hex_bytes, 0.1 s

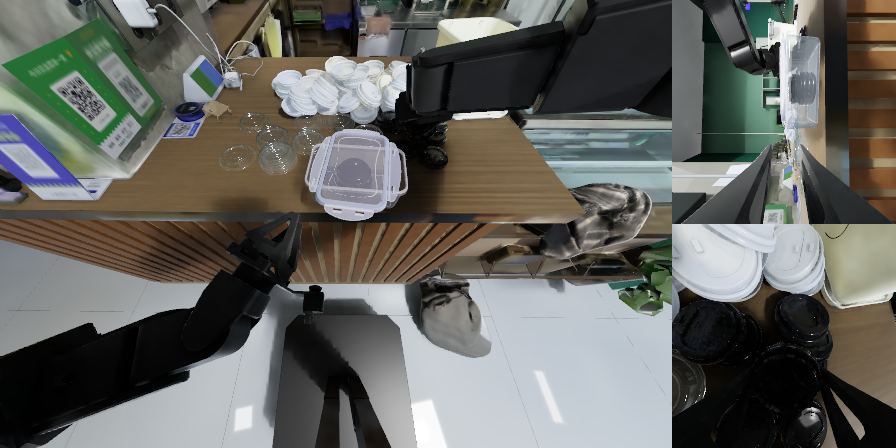R 217 295 472, 33 83 46, 95 -29 -15, 72. L -72 267 154, 45 0 89, 0 100 -1, 31. Base. Camera 338, -1 87 50, 100 1 0

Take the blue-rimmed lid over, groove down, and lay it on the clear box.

7EB7FC81F8017F67FB47A800800800800800800AEC800800800
